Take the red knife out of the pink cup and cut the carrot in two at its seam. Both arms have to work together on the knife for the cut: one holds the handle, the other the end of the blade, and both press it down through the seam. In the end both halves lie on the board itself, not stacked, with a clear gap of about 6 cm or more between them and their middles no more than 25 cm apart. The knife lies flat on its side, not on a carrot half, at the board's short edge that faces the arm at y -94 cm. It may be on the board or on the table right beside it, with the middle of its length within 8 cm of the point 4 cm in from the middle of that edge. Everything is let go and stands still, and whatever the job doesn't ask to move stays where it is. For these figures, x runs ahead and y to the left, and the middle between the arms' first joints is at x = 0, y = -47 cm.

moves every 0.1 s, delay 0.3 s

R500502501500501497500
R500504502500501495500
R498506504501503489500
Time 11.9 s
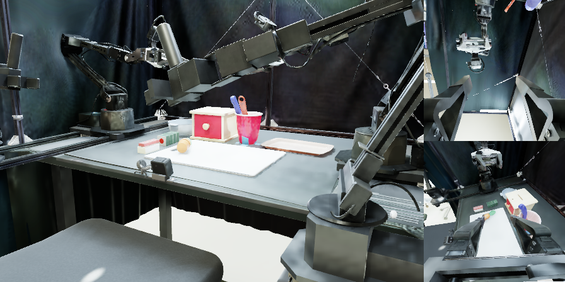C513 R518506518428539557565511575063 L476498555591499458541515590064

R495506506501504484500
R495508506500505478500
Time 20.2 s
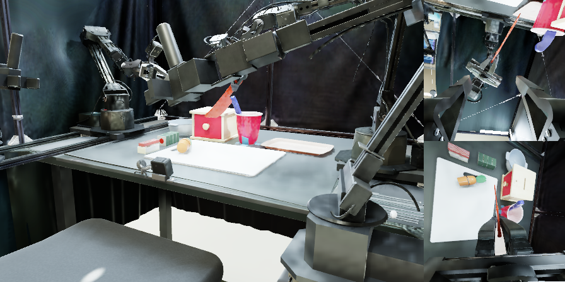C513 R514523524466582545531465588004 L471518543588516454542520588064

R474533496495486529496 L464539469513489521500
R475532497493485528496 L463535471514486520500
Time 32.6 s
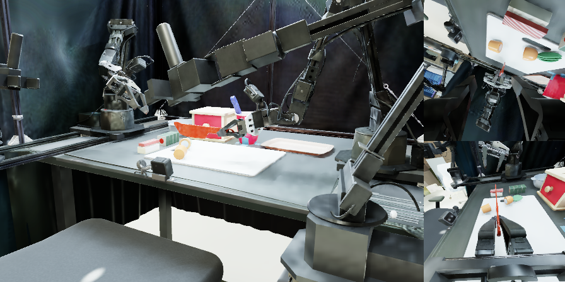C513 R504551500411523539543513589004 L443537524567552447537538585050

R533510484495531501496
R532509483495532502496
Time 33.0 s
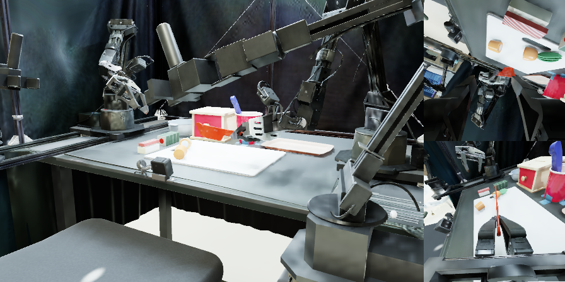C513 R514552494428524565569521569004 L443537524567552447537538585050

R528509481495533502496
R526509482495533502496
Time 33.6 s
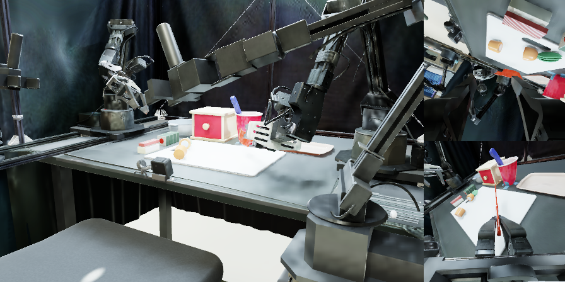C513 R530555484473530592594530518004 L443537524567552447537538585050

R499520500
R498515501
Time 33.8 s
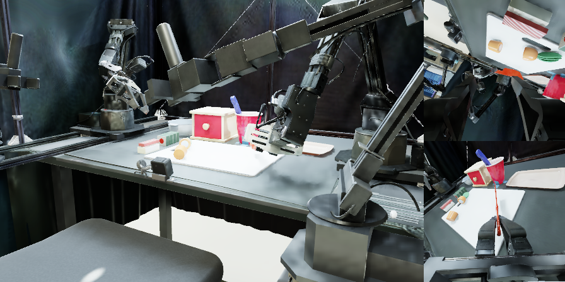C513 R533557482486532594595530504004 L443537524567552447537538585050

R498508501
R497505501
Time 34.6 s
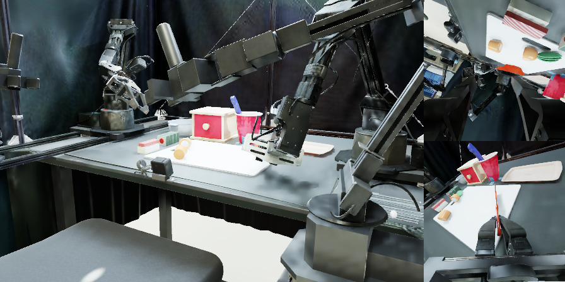C513 R533563482490532594596530500004 L443537524567552447537538585050

hold
hold
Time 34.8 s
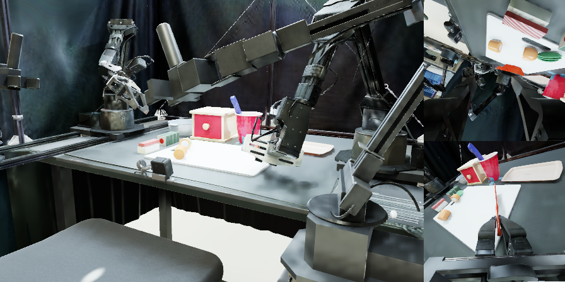C513 R533563482490532594596530500004 L443537524567552447537538585050

hold
R501500500500500500515
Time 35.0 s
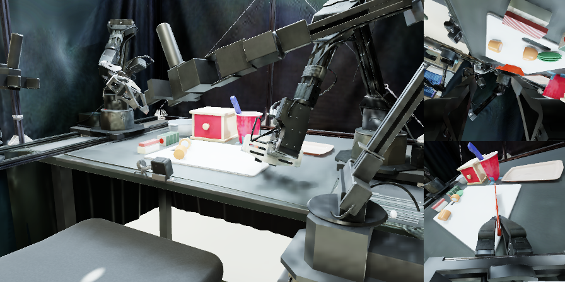C513 R533563482490532594595530500004 L443537524567552447537538585050

R503500500500500500515
R508500500500500500527
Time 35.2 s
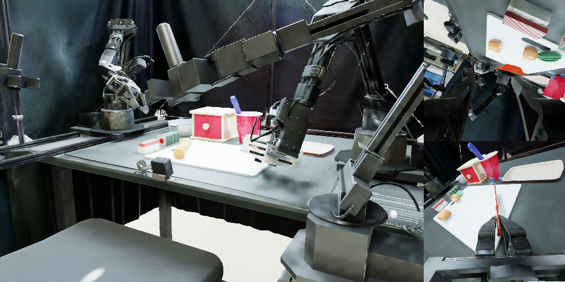C513 R533563482490532594595530500004 L443537524567552447537538585050

R512499501501500500518
R516498501501500500523
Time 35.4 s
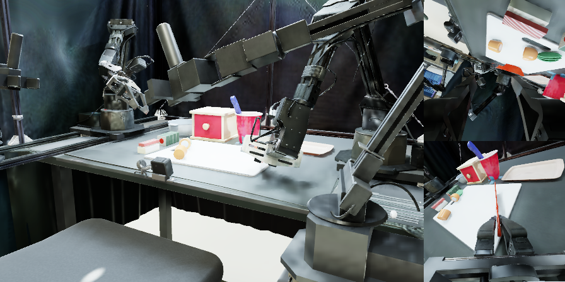C513 R533564482490532594595530500011 L443537524567552447537538585050

R517497500501499500514
R514488498501499500512
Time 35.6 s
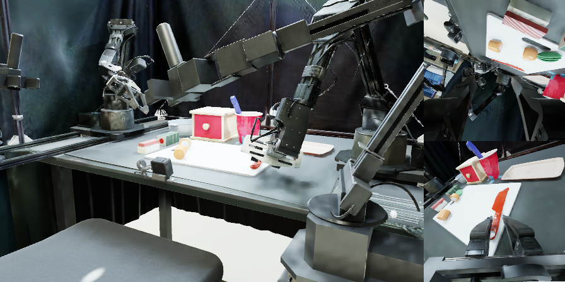C513 R533564482491533594595531499028 L443537524567552447537538585050

R510480497501499499506
R508467497501499499510
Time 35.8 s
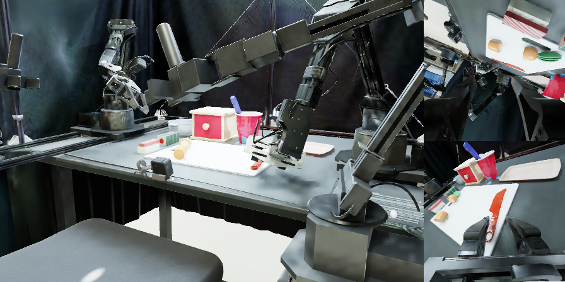C513 R536564483491532594595531498042 L443537524567552447537538585050

R508457496501498499508
R507450494501499499507
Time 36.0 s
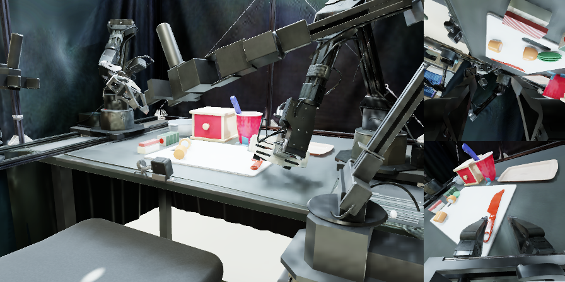C513 R537563482491533594595531498049 L443537524567552447537538585050

R506449493
R504457493
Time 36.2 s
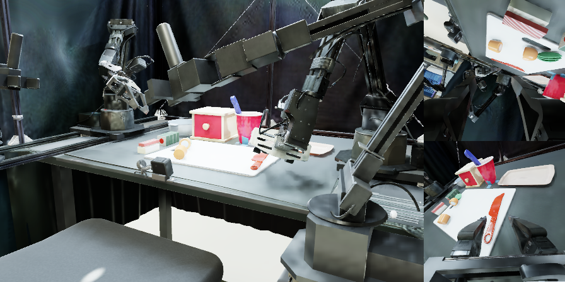C513 R538558482491533594595531498055 L443537524567552447537538585050

R502465493
R501479494
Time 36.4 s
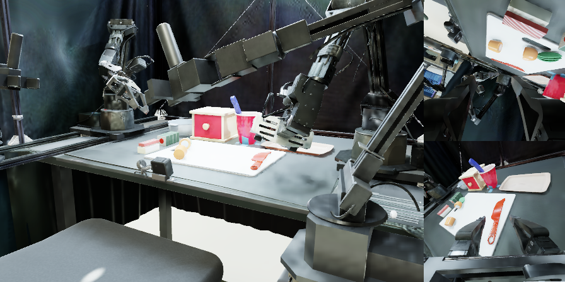C513 R539549481491533594595530498059 L443537524567552447537538585050

R500489495
R500495496
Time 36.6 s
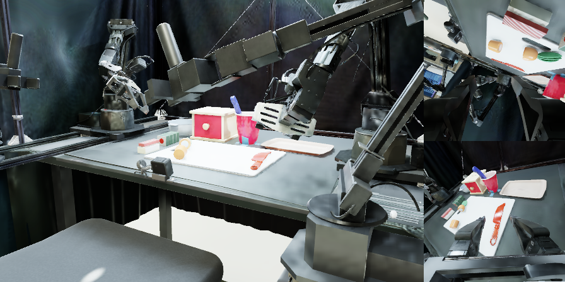C513 R540542481492532594595530498059 L443537524567552447537538585050

R500496496
R500496496
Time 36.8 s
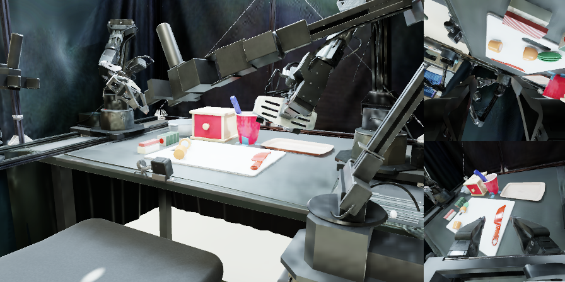C513 R540540480492532594595530498059 L443537524567552447537538585050

R500497496
R500498498
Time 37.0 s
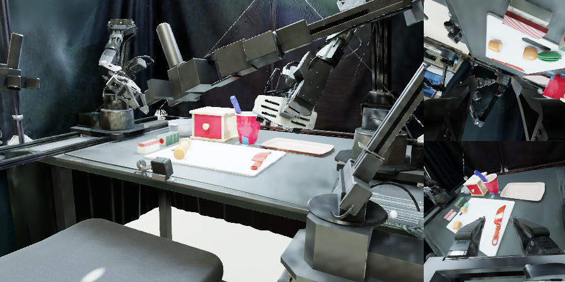C513 R540539480492532594595530498059 L443537524567552447537538585050

hold
hold
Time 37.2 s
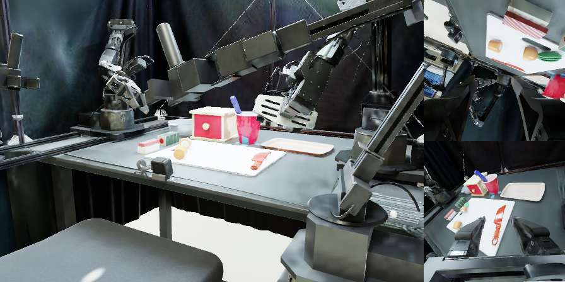C513 R540539480491532594595530498059 L443537524567552447537538585050

hold
hold
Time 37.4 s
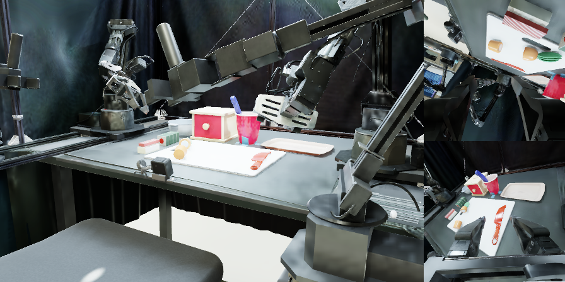C513 R540539480491532594595530499059 L443537524567552447537538585050

hold
hold
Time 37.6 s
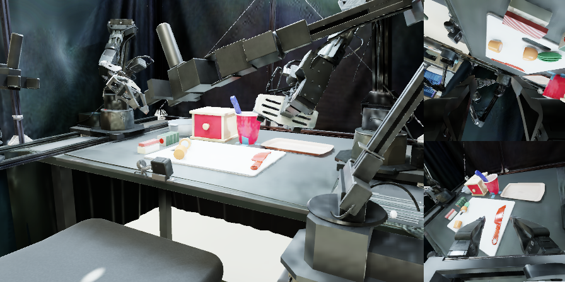C513 R540539480491532594595530499059 L443537524567552447537538585050

hold
hold
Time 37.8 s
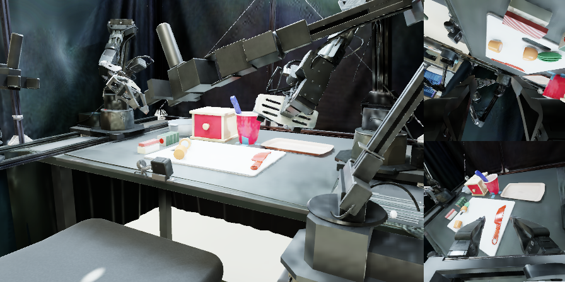C513 R540539480491532594595530499059 L443537524567552447537538585050

hold
hold
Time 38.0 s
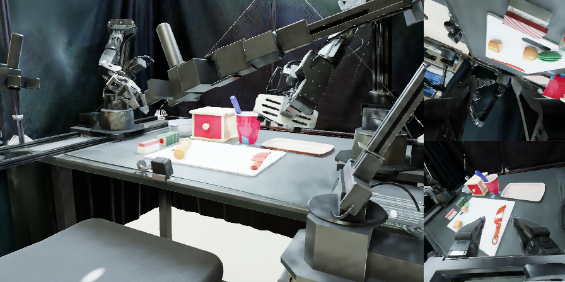C513 R540539479491532594595530499059 L443537524567552447537538585050

hold
hold
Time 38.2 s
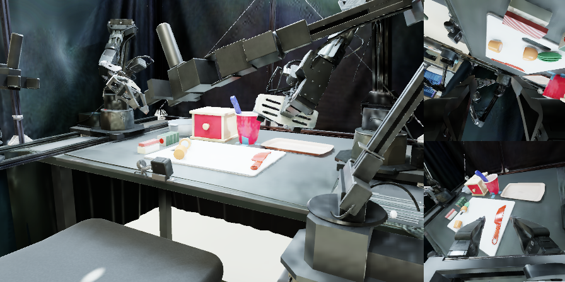C513 R540539479491532594595530499059 L443537524567552447537538585050

hold
hold
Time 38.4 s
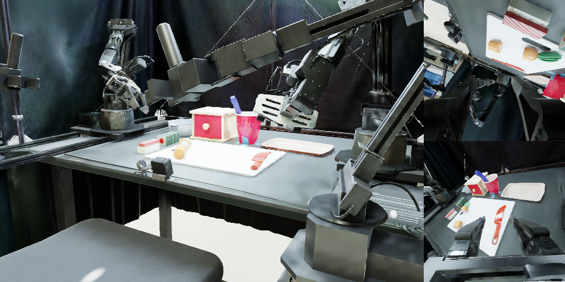C513 R540539479491532594595530499059 L443537524567552447537538585050

done
